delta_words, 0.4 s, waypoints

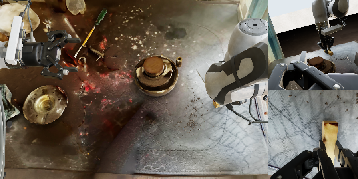R 228 833 440, 1 100 0, -38 1 93, 23. L -228 634 505, 100 0 -8, -7 25 -97, 89. Camera 852, -8 86 51, 100 10 0

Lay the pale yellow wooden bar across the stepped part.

R left 2 up 43 near 1 tipaway 0 close 22 L right 0 tipaway 0
